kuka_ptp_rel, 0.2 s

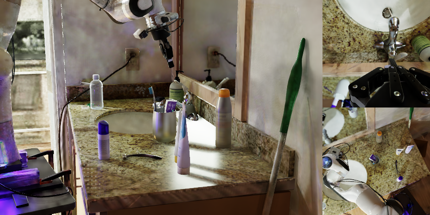R joints 6 17 3 -101 -12 134 30, 702 87 233, 30 -9 -95, 25 97 -1, 1. Camera -118 -1457 450, 44 87 -22, 89 -45 0

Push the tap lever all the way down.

PTP_REL {A1 0.82, A2 2.64, A3 -0.01, A4 3.21, A5 -0.37, A6 -0.25, A7 0.54}
GRIP(1.1)
